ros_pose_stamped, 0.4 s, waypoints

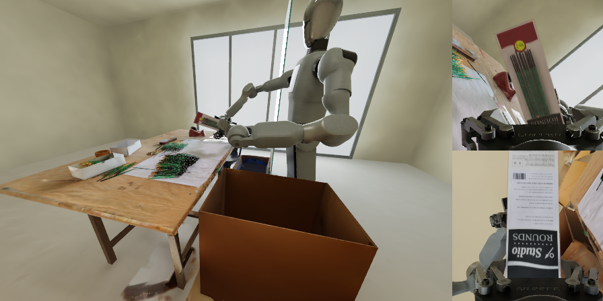R 501 -36 178, -15 99 -7, 43 0 -90, 76. L 542 93 214, 40 -91 -2, -58 -27 77, 101. Camera 455 953 362, 4 -94 -34, -100 -5 0
right_pose: {position: {x: 0.5013, y: -0.0359, z: 0.1777}, orientation: {x: -0.700, y: -0.212, z: -0.099, w: 0.675}}
right_gripper: {position: 0.0765}
left_pose: {position: {x: 0.5422, y: 0.0929, z: 0.2138}, orientation: {x: 0.708, y: -0.098, z: 0.367, w: 0.595}}
left_gripper: {position: 0.1009}

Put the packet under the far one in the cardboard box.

right_pose: {position: {x: 0.5020, y: -0.0337, z: 0.1788}, orientation: {x: -0.699, y: -0.212, z: -0.099, w: 0.676}}
right_gripper: {position: 0.0664}
left_pose: {position: {x: 0.5537, y: 0.0466, z: 0.2033}, orientation: {x: 0.642, y: -0.007, z: 0.293, w: 0.709}}
left_gripper: {position: 0.1013}
